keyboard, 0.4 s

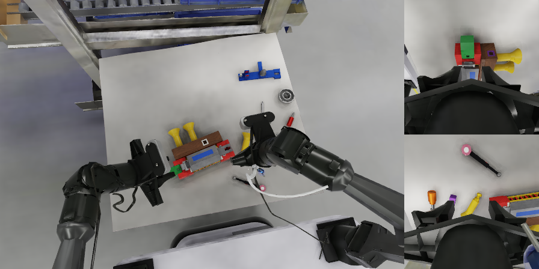R 147 669 132, -5 99 14, -97 -2 -24, 62. L -87 659 98, 55 80 25, -39 -2 92, 31. Camera 750, 1 96 27, 100 -1 0

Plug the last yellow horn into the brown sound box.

R> a4 f6 w9 i6 e14 L> x1
